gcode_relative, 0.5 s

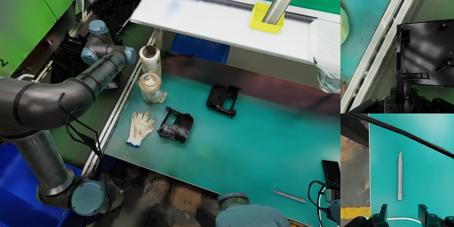R 270 -568 157, -1 -8 -100, 100 0 -1, 54. L 632 528 86, -1 0 -100, -45 89 0, 28. Camera 134 31 915, 37 12 -92, 31 -95 0

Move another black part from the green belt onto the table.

T2 G91 G1 X0.4 Y0.3 Z38.6 A0.0 B0.0 C0.0 S0.4
